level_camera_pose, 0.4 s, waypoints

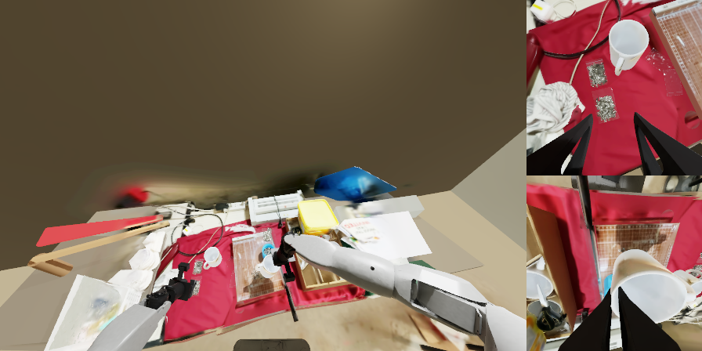R 76 828 277, -17 99 -2, -97 -17 -20, 9. L -353 890 208, 11 85 51, 99 -3 -16, 55. Base. Camera 1031, 0 67 74, 100 0 0
R519707319483599498403483480009 L412723302511585551599497484055 B500500500

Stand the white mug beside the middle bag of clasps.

R519707319483599497403483480000 L422714302528579555592495461057
